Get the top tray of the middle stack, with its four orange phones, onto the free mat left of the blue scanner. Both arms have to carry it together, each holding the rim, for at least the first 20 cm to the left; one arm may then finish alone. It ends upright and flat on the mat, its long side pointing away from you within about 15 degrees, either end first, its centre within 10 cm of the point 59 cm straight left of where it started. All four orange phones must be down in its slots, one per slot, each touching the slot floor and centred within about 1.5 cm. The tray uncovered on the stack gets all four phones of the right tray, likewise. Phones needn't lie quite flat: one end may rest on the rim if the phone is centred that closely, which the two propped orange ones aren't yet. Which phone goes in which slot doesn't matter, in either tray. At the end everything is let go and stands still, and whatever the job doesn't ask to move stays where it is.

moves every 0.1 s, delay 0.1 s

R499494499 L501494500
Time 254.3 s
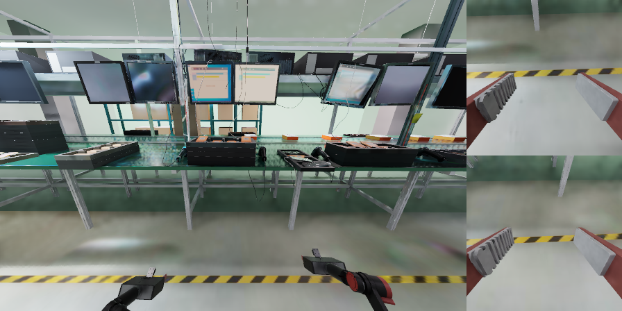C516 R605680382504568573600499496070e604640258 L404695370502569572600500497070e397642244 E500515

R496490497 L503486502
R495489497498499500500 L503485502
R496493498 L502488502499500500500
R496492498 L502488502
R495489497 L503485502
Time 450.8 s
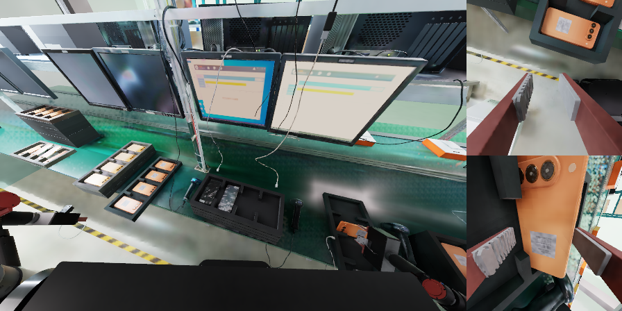C543 R657679302522570568522429567066e616616185 L316657312500594535600500499030e362621245 E500541

R497498490
R498499490497500500500
R498499491497500501500
R497498491497500501500
R497497491
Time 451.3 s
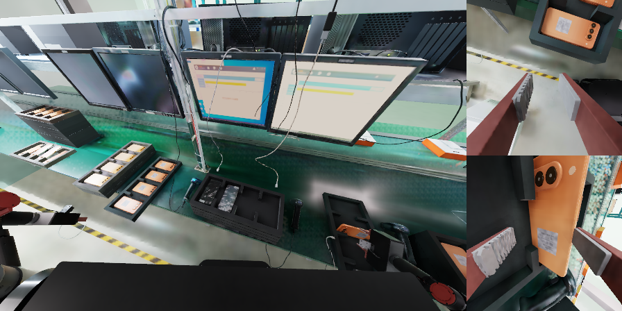C543 R655678297521574564523432570066e615614182 L316657312500594535600500499030e362621245 E500541

R498497492498500500500
R499492496
R500488499498500501500
R501492500
R502493503494499501504
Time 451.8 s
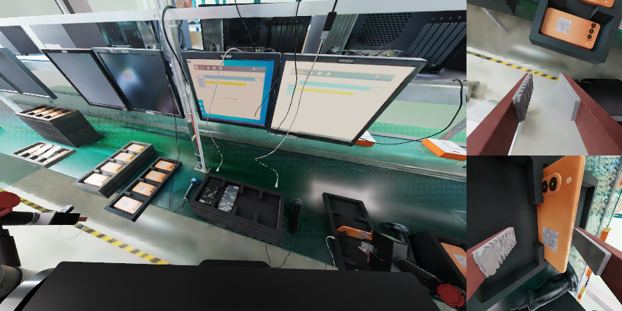C543 R653675294519577561525436573066e617613182 L316657312500594535600500499030e362621245 E500541

R502492506488500503500
R503490509484500504490
R503490509483499504494
R504490510483499504493
R504490510483500504495
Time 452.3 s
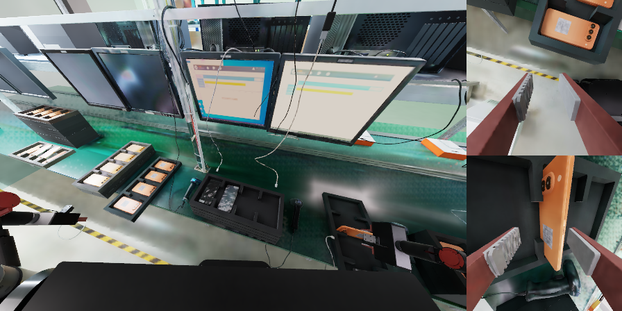C543 R654672296512592538529460587053e631616199 L316657312500594535600500499030e362621245 E500541

R504490510483500504492
R504490510483500505494
R503492509488500503492
R502495507494500502494
R501497504495500502500
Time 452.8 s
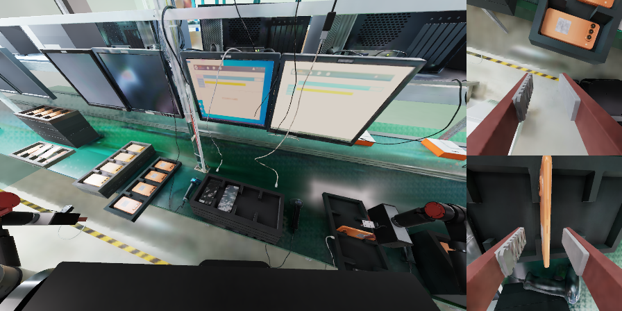C543 R656668300504599511531488594042e644616226 L316657312500594535600500499030e362621245 E500541

R501498504494499501500
R501498504494499501500
R501498503
R501500502500500501495
R500503500500500501495
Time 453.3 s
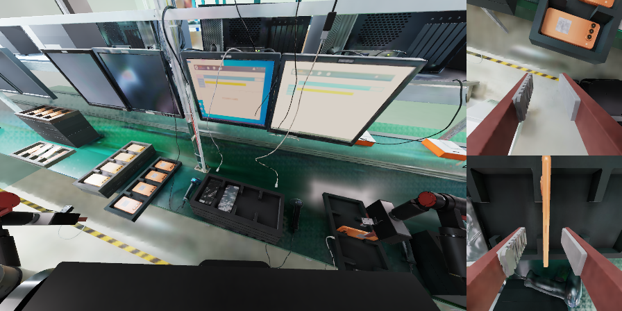C543 R656668301501600502531498595039e645615234 L316657312500594535600500499030e362621245 E500541

R500503501
R500503501499500500500
R500503500
hold
hold
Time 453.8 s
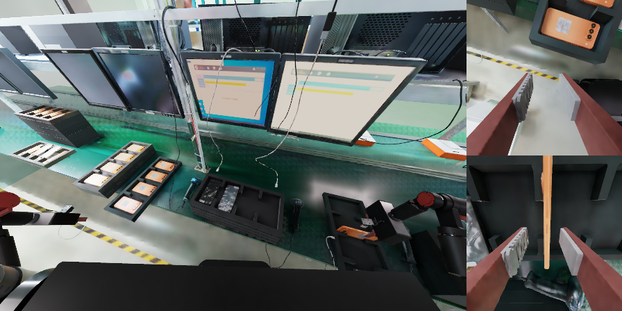C543 R657669301500600501531499595036e645615234 L316657312500594535600500499030e362621245 E500541

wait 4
R501506502
R501512503
R500514502
R500510501
R500509502500500500478
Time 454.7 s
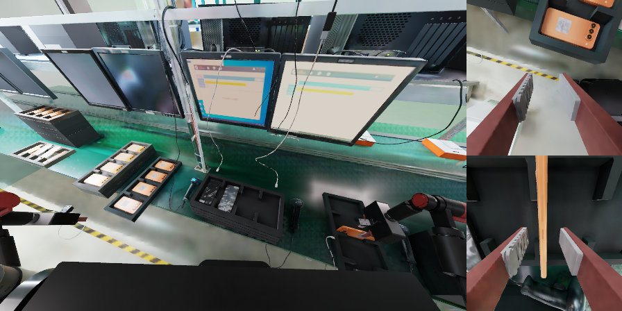C543 R657673302500600501531499595036e644616234 L316657312500594535600500499030e362621245 E500541

R501512503500500500478
R500508501500500500487
R500502500500500500482
R500500500500500500484
R500500501500500500492
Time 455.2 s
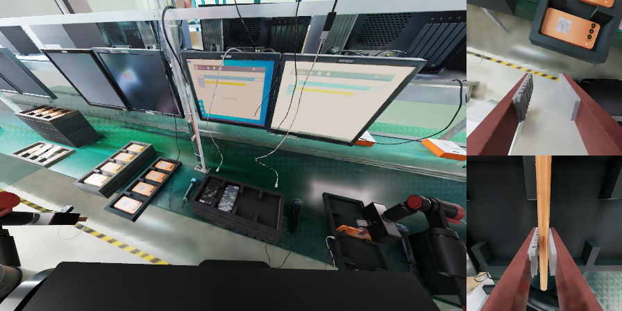C543 R657677302500600501531499595008e643616235 L316657312500594535600500499030e362621245 E500541

R500500500500500500492
R500497500500500500492
R500494501
R500490501
R500487501
R501486501
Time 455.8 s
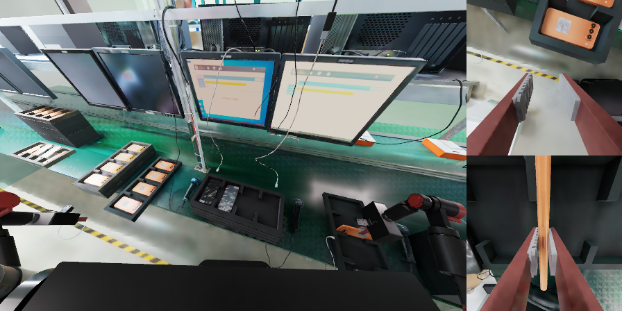C543 R657675302500600500530500595009e643616235 L316657312500594535600500499030e362621245 E500541

R501486502
R500489502
R500489501
R501487501
R501487501
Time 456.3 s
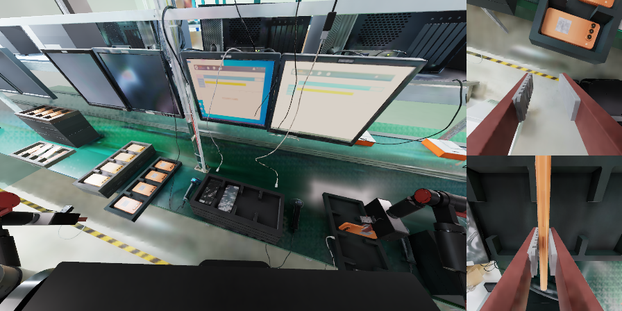C543 R657668303500600500530500595009e645615237 L316657312500594535600500499030e362621245 E500541

R500493501
hold
hold
hold
R499499501e500500501
R494498503501502501492e499501502
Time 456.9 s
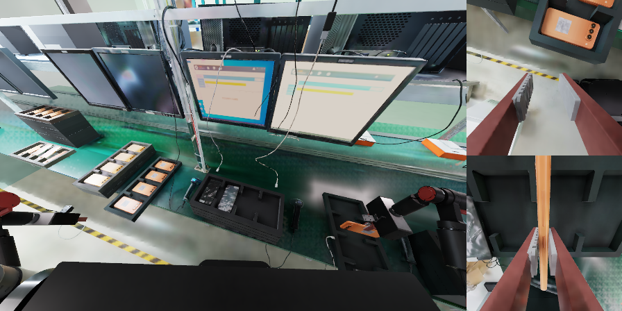C543 R657665303500600501530499595009e645614238 L316657312500594535600500499030e362621245 E500541

R489497506502504502492e498501502
R483496509502505503492e498501504
R478494511503506504492e497502505
R474491512504507505492e496503505
R469490513503509506492e495503507
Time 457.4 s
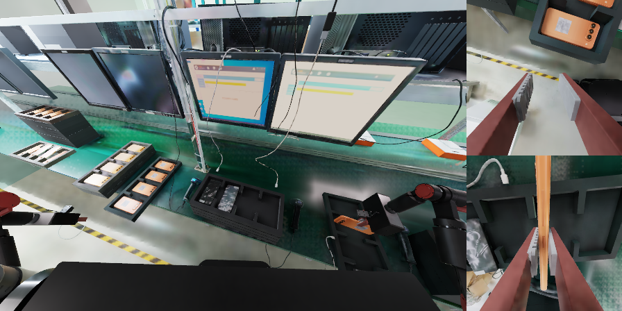C543 R649662308496600506540497592009e644614240 L316657312500594535600500499030e362621245 E500541

R465488514503510507492e495503508
R463486514504510508492e494503508
R460485512503510508492e494503508
R458483511502510509492e494503510
R457482509501510510492e493503510
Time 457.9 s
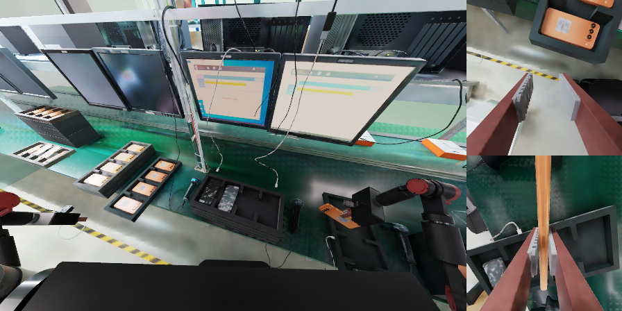C543 R629655315483598514558499581009e641616244 L316657312500594535600500499030e362621245 E500541

R456481506500510510492e493503510
R456480504500510510492e492503510
R457479502499510510492e492503510
R458480499498509510492e493502510
R459480497498508510492e493502510
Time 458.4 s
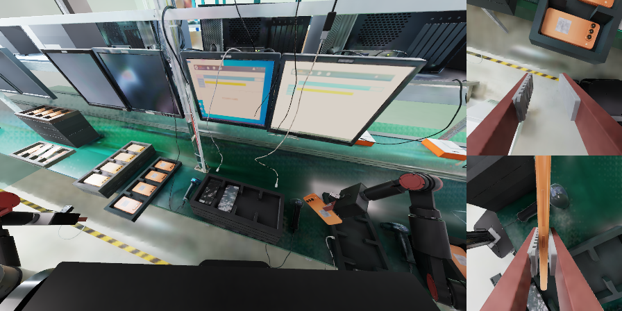C543 R605645318468593518573512567009e638617250 L316657312500594535600500499030e362621245 E500541

R462480495497507509492e493501510
R465481493496507508492e493501510
R468483491496506507492e493501509
R471485490496505507492e494501508
R474486491496505506492e495500507
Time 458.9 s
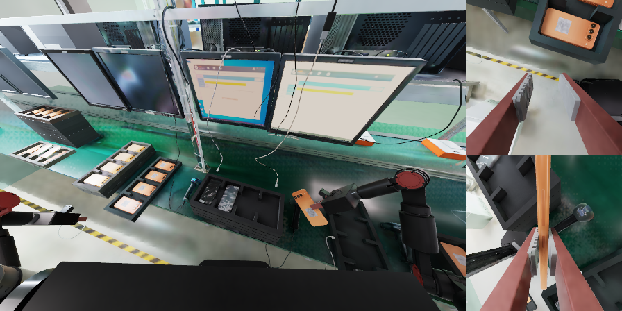C543 R586635315456588518579529555009e634618255 L316657312500594535600500499030e362621245 E500541

R478488491496504505492e495500507
R482490492497503504492e496500506
R486492493497502503492e497500505
R491494495498501502492e498500504
R495497497e499500502
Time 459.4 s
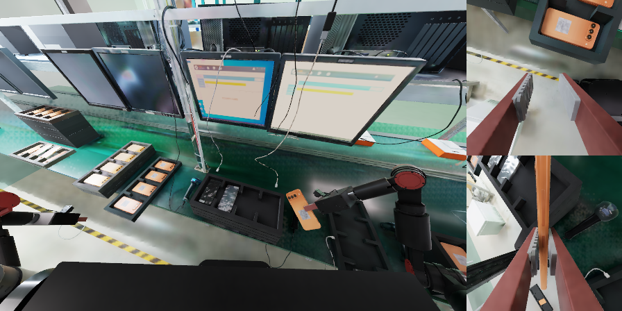C543 R576630310450585515579539547009e632618258 L316657312500594535600500499030e362621245 E500541

R498499499e499500500
hold
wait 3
R494500503499502502492e497501501
R478503512496508507492e491505502
R459508523492515511492e483508504
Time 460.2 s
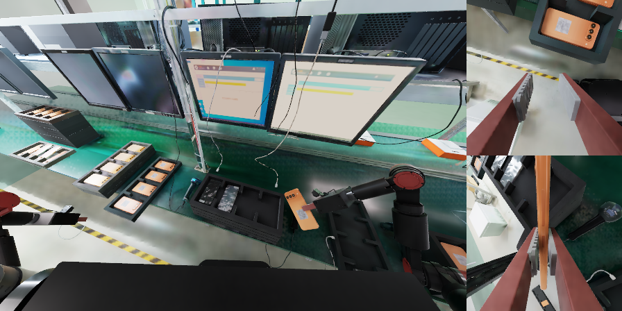C543 R572629312447584516580542543009e630619259 L316657313500594535600500499030e362621245 E500541

R444511529489519514492e476510506
R434513531486521516492e471511506
R430515530485522516492e469511505
R433515526485521515492e470510503
R441514520487518513492e473508502
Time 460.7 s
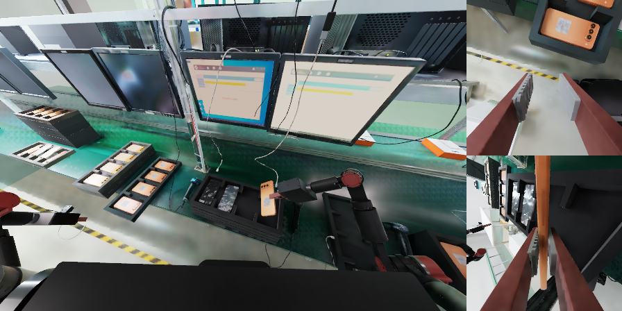C543 R540637328432571521572569498009e617624262 L316657312500594535600500499030e362621245 E500541

R453511513490513509492e479505502
R472506507494507505492e487503502
R489502503499502502492e495501500
R498500500
hold
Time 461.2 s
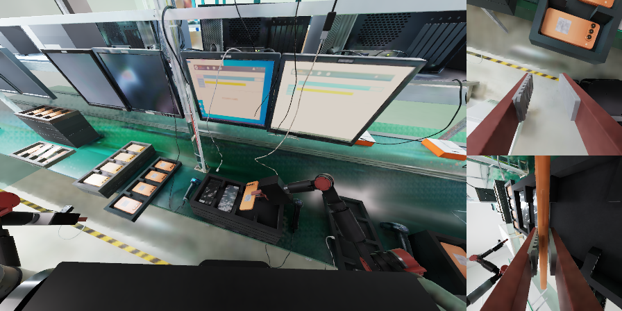C543 R523641333428565524561576478009e609626263 L316657312500594535600500499030e362621245 E500541

hold
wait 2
R500506500
R499512500
R499514499
R499514499
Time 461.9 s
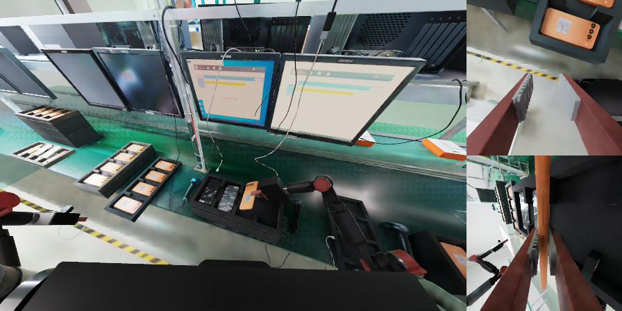C543 R523643334428564525561576479009e609627262 L316657312500594535600500499030e362621245 E500541

R499514500499501500492
R499508500
R498507500
R497511501
R496513501
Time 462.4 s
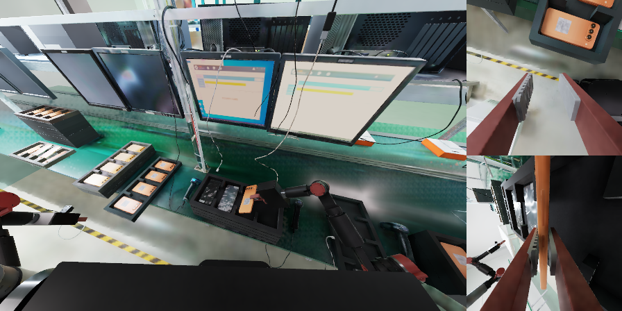C543 R522650334428565525561576477009e609628259 L316657312500594535600500499030e362621245 E500541

R497511500
R497508500
R496507501
R496504501501500500514
R497501501
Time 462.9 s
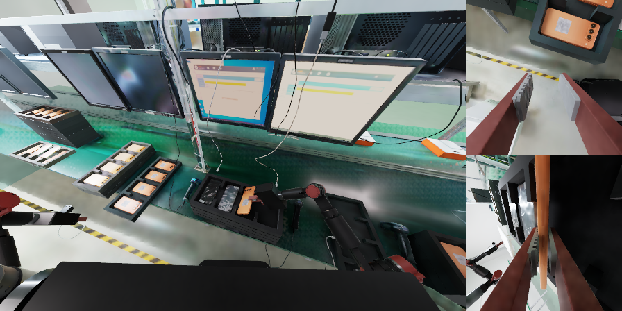C543 R521654334428565525561576478011e607629258 L316657312500594535600500499030e362621245 E500541

R498499500500500500510
R498497501
R500500500499500498510
R502504499498500496509
R505507499498500494506
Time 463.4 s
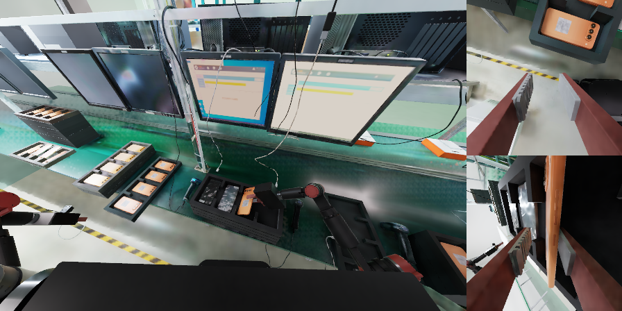C543 R520654335429566525562575477030e606629259 L316657312500594535600500499030e362621245 E500541

R507510498498500492500
R507510498498500493500
R506509498498500494500
R506507498499500495500
R507505498499500497500
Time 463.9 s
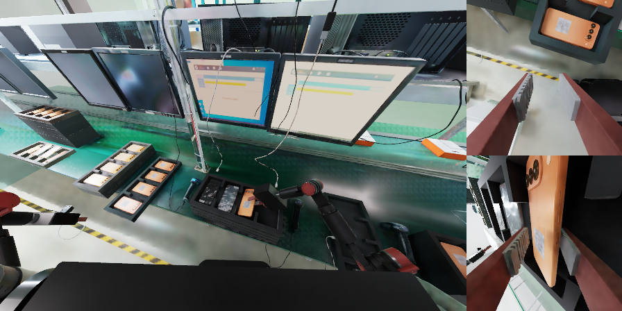C543 R523659333438575522570566474034e606627262 L316657312500594535600500499030e362621245 E500541

R508500497
R509495497
R506491498
R503488499
R502487500
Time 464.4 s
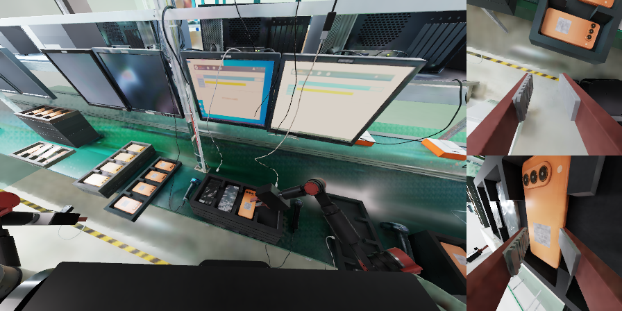C543 R526657331439577521572564473034e608627262 L316657312500594535600500499030e362621245 E500541

R502486500
R503486499
R502492499
R501492500
R501488500
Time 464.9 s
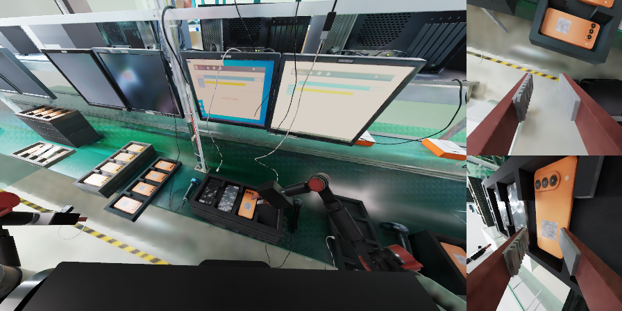C543 R527651331439576521572564474034e609626265 L316657312500594535600500499030e362621245 E500541

R501486500
R501490500
R501496500
hold
hold
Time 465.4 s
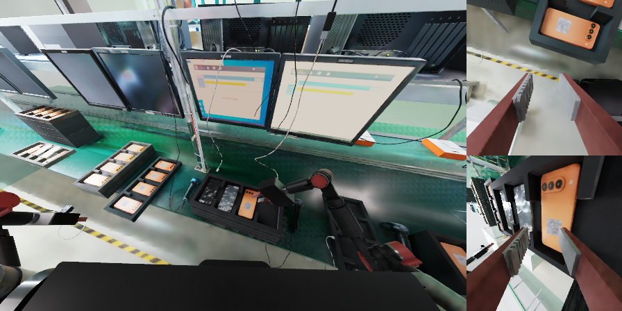C543 R528646331439576521572564474034e609624267 L316657312500594535600500499030e362621245 E500541

hold
R501500499501499499500e500499501
R503500498502496497500e500499502
R507501496504492495500e501498504
R510501494505489494500e503497504
R513501492506486492500e503496505
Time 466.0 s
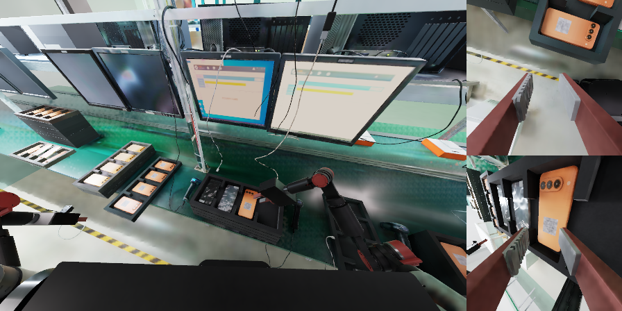C543 R530646330441579519577561482034e609624268 L316657312500594535600500499030e362621245 E500541

R517500491508483490500e504496506
R520500490508480490500e505495507
R522500489508478489500e505494507
R524500488508478489500e505494507
R526499488507476489500e505494507
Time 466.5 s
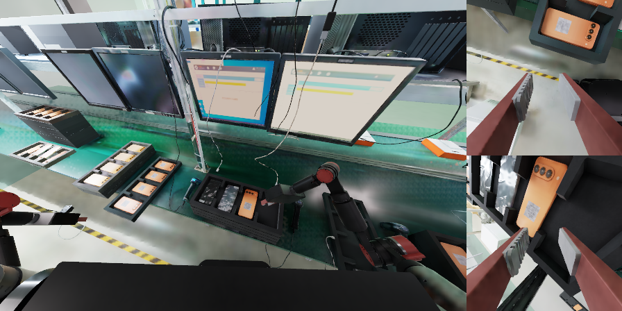C543 R540647324452587511587545521034e612621271 L316657312500594535600500499030e362621245 E500541

R528498487507475488500e505493509
R528497487506475489500e506493508
R528496488505475489500e505493508
R528495489504476490500e505493507
R527494489503478491500e505494506
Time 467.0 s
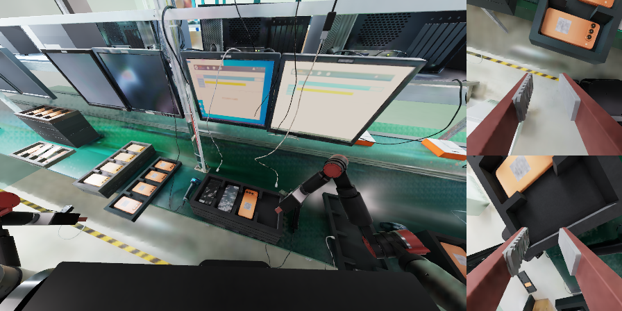C543 R555645317469595501572523565034e614618275 L316657312500594535600500499030e362621245 E500541

R525494489502480492500e505494505
R523495491502481493500e505495505
R520495492501484494500e504496504
R516495493500488495500e502496503
R512496496500491497500e502497502
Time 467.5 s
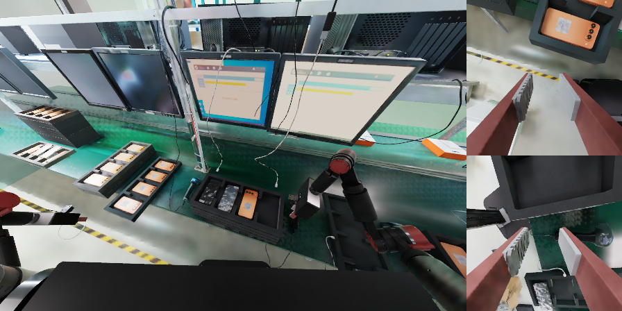C543 R567642311482598495547513587034e617615278 L316657312500594535600500499030e362621245 E500541

R507498498500494498500e502498501
R502500499e501499500
hold
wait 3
R503501500e502501498
R511506499498500499500e505501496
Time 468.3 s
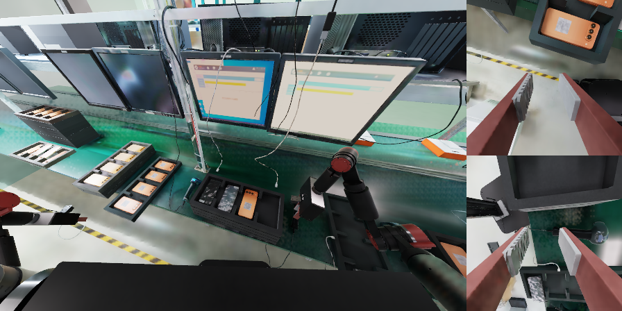C543 R570641311485599494541512590034e618614278 L316657312500594535600500499030e362621245 E500541

R521513498495499497500e510502493
R530519497493498496500e513502490
R539524494491497495500e517502487
R547527489489497495500e520502484
R553529484487497496500e521502482
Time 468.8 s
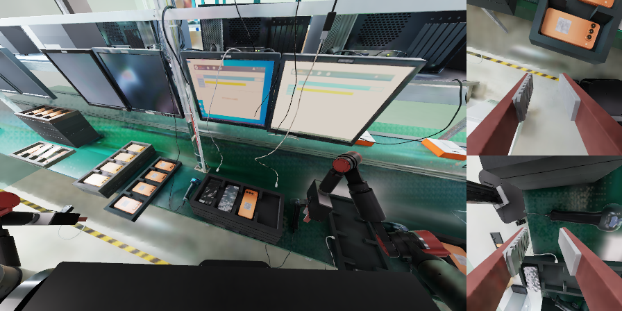C543 R585650309492598482538520591034e624615274 L316657312500594535600500499030e362621245 E500541

R558529478485497496500e523500480
R561527472484497496500e523499480
R563525467484497497500e523498478
R562521463484498499500e523497478
R559516460484499500500e521495479
